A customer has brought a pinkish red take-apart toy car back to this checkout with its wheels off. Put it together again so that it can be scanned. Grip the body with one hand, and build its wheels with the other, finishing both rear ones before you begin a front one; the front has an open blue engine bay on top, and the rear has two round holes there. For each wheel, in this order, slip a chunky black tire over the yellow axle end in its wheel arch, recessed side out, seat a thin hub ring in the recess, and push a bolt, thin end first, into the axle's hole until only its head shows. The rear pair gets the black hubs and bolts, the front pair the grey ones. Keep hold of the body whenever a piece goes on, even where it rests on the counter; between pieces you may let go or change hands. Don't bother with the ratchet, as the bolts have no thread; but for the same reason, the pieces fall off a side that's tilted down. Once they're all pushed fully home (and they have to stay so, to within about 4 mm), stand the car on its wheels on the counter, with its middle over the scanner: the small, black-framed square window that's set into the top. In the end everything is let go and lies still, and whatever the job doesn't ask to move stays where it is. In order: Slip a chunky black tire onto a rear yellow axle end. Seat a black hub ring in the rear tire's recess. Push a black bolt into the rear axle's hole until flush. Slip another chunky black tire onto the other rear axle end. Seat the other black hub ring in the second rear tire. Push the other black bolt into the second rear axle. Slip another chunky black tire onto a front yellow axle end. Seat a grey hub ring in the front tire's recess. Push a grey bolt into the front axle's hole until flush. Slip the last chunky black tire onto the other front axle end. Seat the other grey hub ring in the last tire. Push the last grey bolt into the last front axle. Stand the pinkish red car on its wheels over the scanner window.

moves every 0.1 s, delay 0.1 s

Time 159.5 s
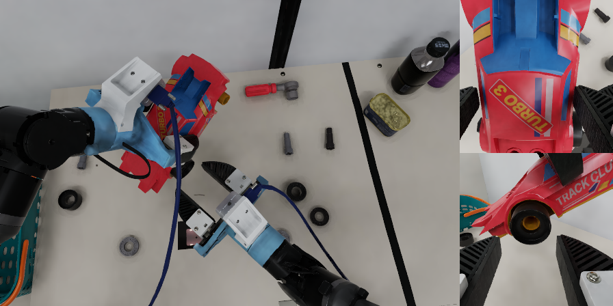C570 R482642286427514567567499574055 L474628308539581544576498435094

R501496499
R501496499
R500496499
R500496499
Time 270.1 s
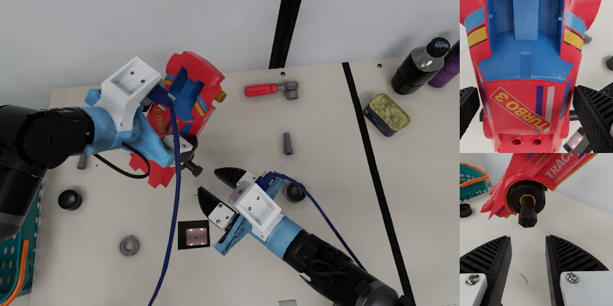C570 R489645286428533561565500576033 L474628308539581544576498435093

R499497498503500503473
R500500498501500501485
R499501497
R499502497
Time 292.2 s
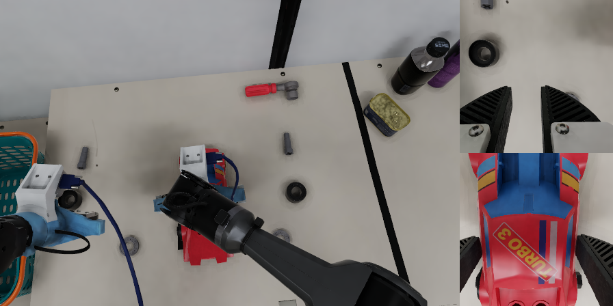C570 R485672283500598518599498513095 L428656272501596528600501495027

R500500500500501500460
R500500500500501500460
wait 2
R499493501501500501490
R499485502502500503490
R500474505505499503490
R501463508507497504490
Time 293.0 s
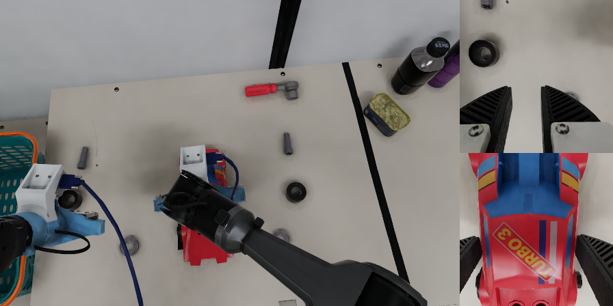C570 R485672282500598518599498513095 L428656272501596528600501495027

R502454515510491505490
R503449522512486505490
R505449528514481504490
R508450531515480504490
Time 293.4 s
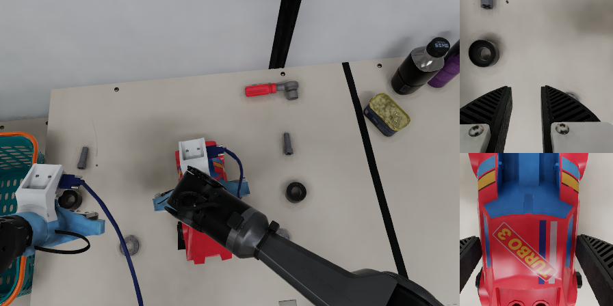C570 R486661285494597523597501524095 L428656272501596528600501495027

R509453533515478505490
R508454534515477506490
R506454535515476508490
R504455533514476508490
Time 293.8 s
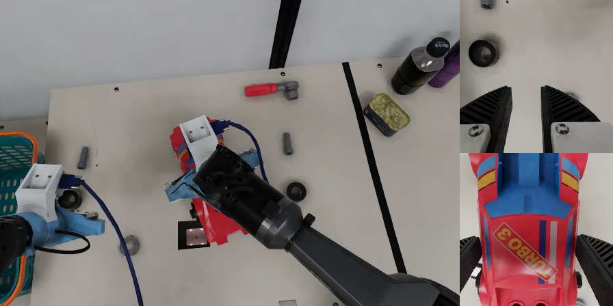C570 R491652294485594529589500546095 L428656272501596528600501495027

R503453532514476510490
R503451532515476510490
R504448533515476511490
R503447533515476512490
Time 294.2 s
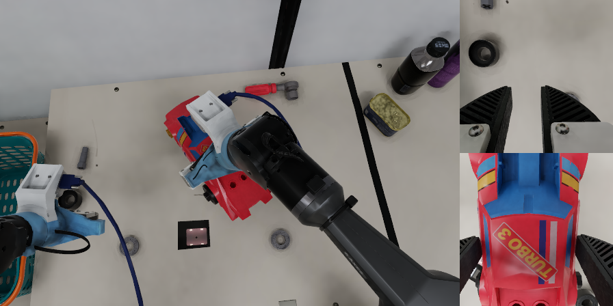C570 R493643302470591529574503567095 L428656272501596528600501495027

R502449528514480511490
R502455521512484509490
R500469512509491506490
R499480506506495504490
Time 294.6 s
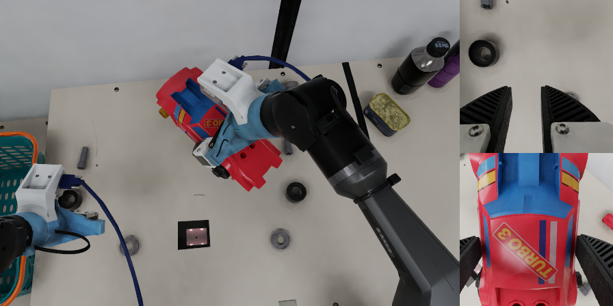C570 R494632310456584530560503580095 L428656272501596528600501495027

R498486504505498503490
R499486504504499502490
R499486505504500502490
R499486505505500502490
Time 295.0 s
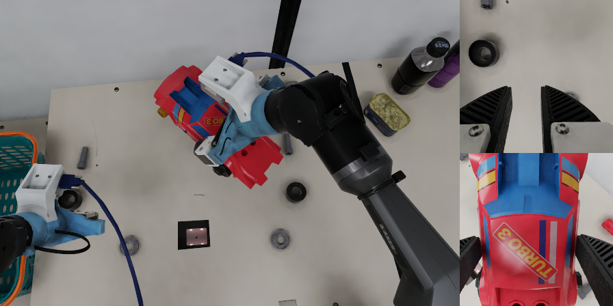C570 R494632309455584529559503581095 L428656272501596528600501495027

R499487505504500502490
R500490504504500502490
R500490504503501502490
R499493502
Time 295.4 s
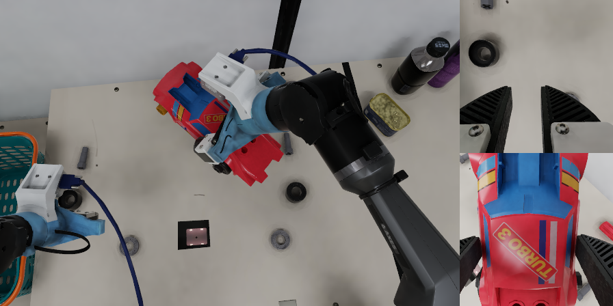C570 R494630311454583531558502581095 L428656272501596528600501495027

R499496501
R499498500
hold
hold
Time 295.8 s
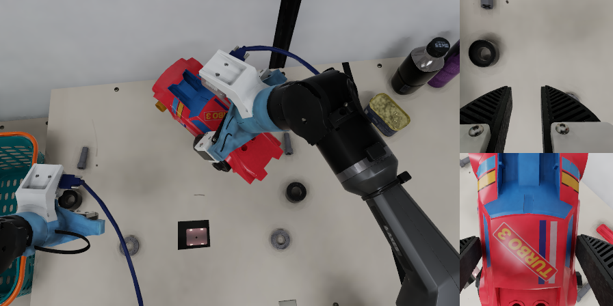C570 R494629311453582532559501581095 L428656272501596528600501495027

hold
hold
hold
L512500505504504498500
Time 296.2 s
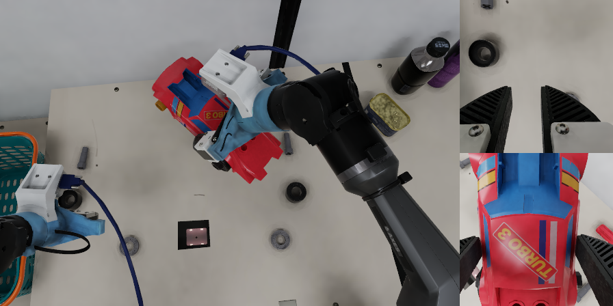C570 R494629311453582532559502581095 L428656272501596528600501495027

L523500510509508497500
L543497516517513495500
L557492520523517492500
L566485520528519490500
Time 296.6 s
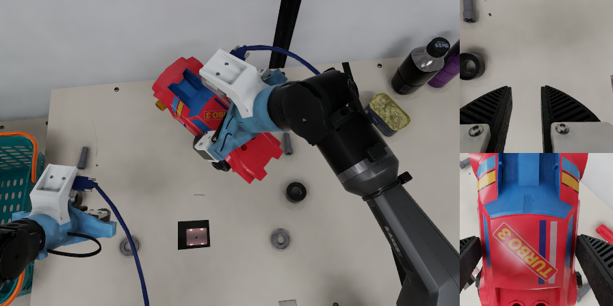C570 R494629311453582532559502581095 L439657275508592539599498483027

L568481518530519489500
L568475511531519489500
L567471506531518488500
L563467501531517487500
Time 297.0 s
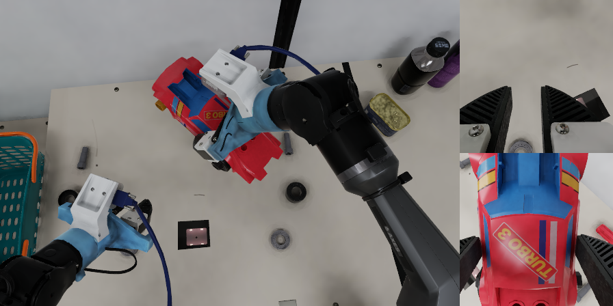C570 R494629311453582532559502581095 L461653279529574561592497461027

L559466498530515486500
L553466499527513486500
L548467500525510487500
L541472505522508488500
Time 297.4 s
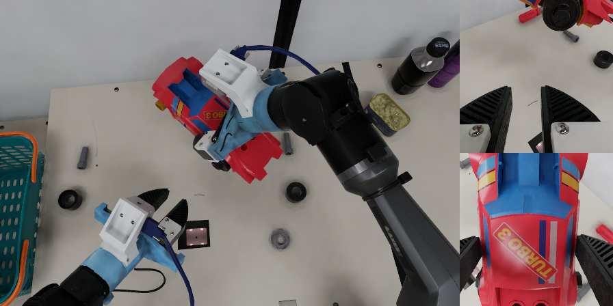C570 R494629311453582532559502581095 L479645279549548573584498445027

L535479509519506489500
L525487512513503491500
L519491512509502493500
L511494507506501496500
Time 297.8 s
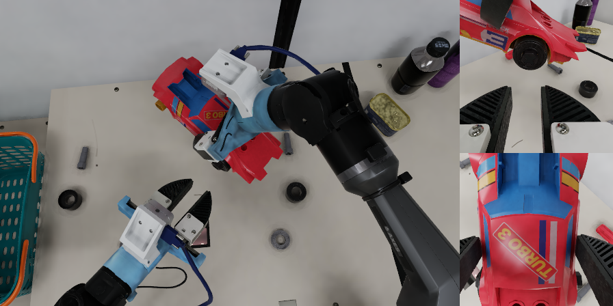C570 R494629311453582532559502581095 L487642283555532577581500442027

L507494503504501497500
L505492501503501497500
L504492500502501498500
L504494500
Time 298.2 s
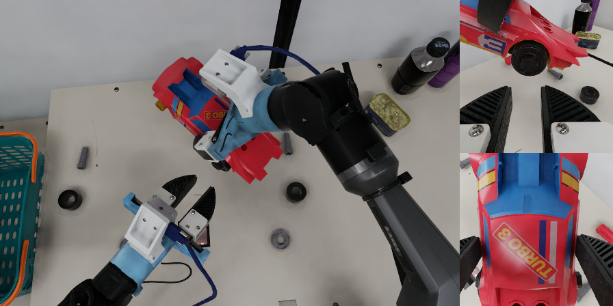C570 R494629311453582532559502581095 L488642284555530578581500442027

L504494500
L504494500
L503495500
L502496500
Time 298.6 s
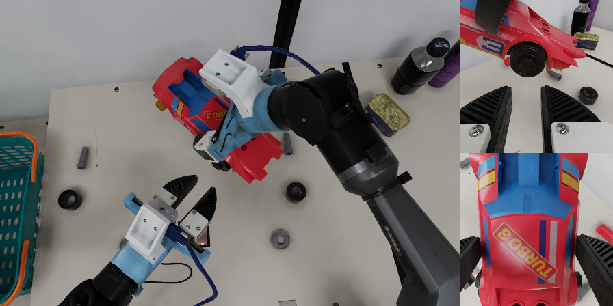C570 R494629311453582532559502581095 L489641284556529577581500441027

L501497500
L501498500
hold
hold
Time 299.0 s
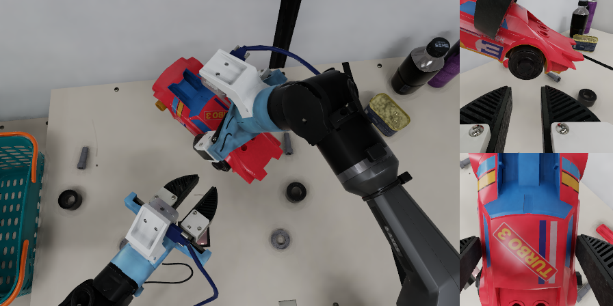C570 R494629311453582532559502581095 L489640284556529577581500441027

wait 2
L500500503500502500500
L501501505501504500500
L502503508500504500500
L503504509
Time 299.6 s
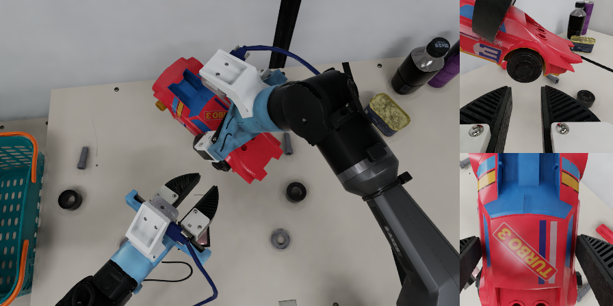C570 R494629311453582532559502581095 L490640285559528576579501438027

L504504510
L503503510
L503502510
L503502510
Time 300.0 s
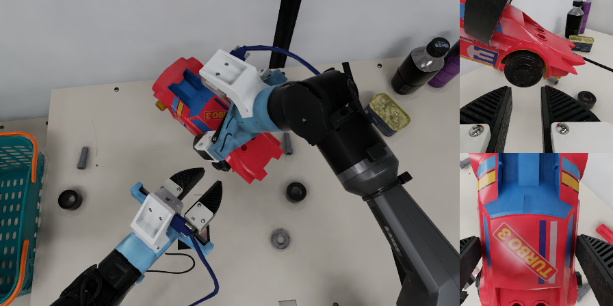C570 R494629311453582532559502581095 L492641288560528575578500438027

L503501508
L502500506
L500501504
L499502502
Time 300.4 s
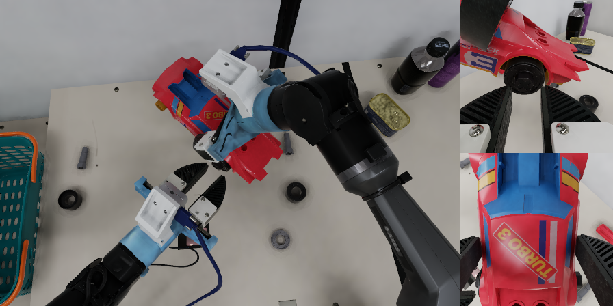C570 R494629311453582532559502581095 L493640290560528575578500438027

L499503501
L498503501
L498503501
L499502501
L499502501
L499502501
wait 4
L500500502
L501500504
L503500504
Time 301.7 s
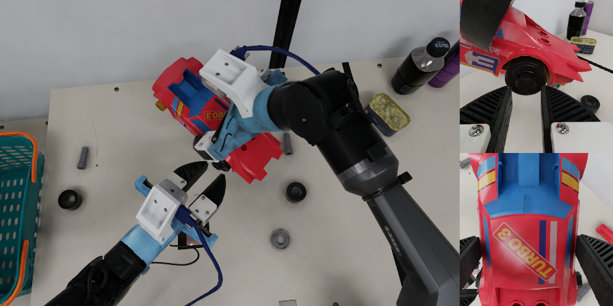C570 R494629311453582532559502581095 L493641291559528575579500438027

L504501504
L504502503
L504502502
L504502502
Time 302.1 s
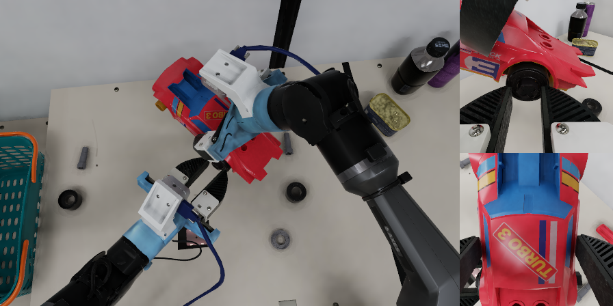C570 R494629311453582532559502581095 L494641292559528575579500438027

L504502502
L503501502
L503501501
L503501501
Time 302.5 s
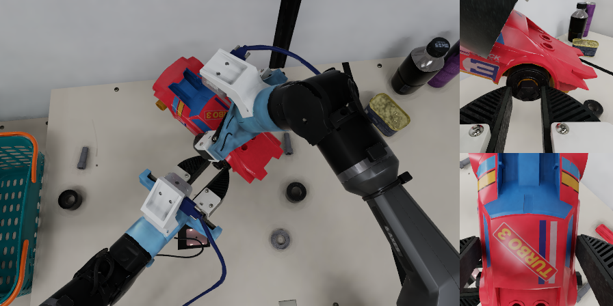C570 R494629311454582533559501581095 L494641293559528575579500438027

L503502501
L502501500
L502501500
L500501497
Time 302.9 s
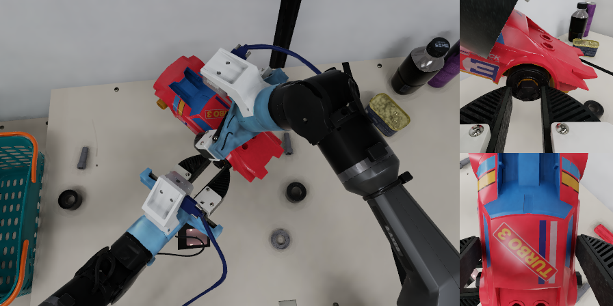C570 R494629312454582533559501580095 L495641294559528575579500438027

L497501495
L493501491
L489502487
L488502485
L489501485
L492500489
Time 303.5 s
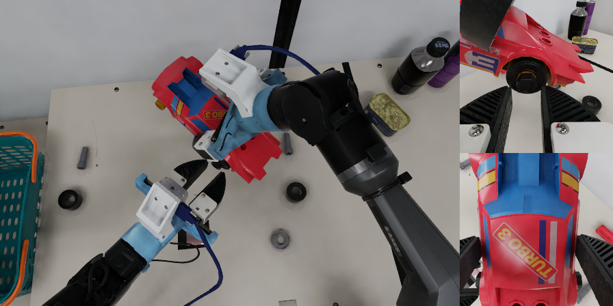C570 R494629311453582533559502581095 L492641290559529575579500438027

L495500493
L497500496
L497501496
L497501496
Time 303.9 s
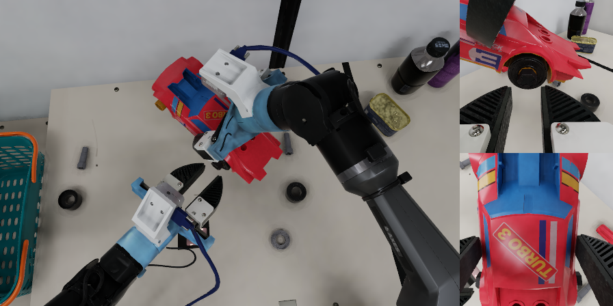C570 R494629311453582532559502581095 L491641289559528575579500438027

L498501496
L498500497
hold
hold
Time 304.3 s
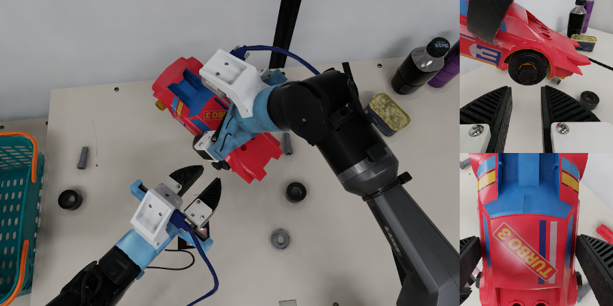C570 R494629311453582532559502581095 L491642288559529575578500438027

hold
hold
L495501493
L489503486
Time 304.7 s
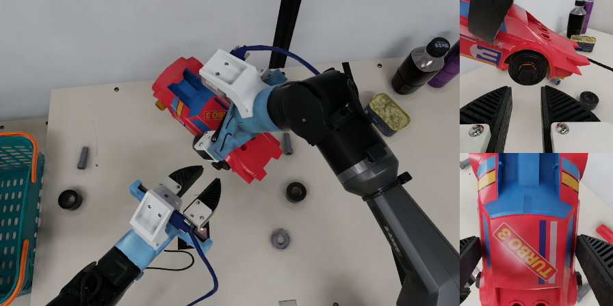C570 R494629311453582532559502581095 L490641288560528575578500438027

R501500500 L476511493496495503504
R502501499 L467517504493491506500
R505503496 L459523514488488509506
R508505494 L453529518485486511500
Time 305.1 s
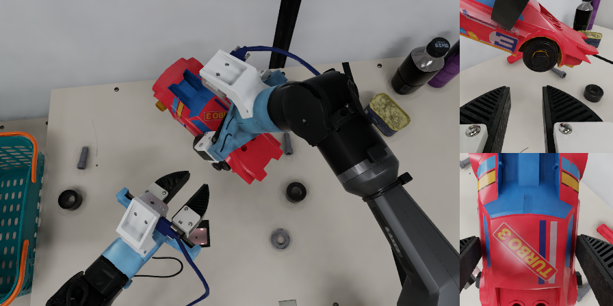C570 R494630310454583532559502581095 L481644287553534578583500444032

R514507491 L449531523481484513506
R518508491 L448527527480483513500
R523510487 L444526526478482512506
R527511484503500501490 L441529522476482511500
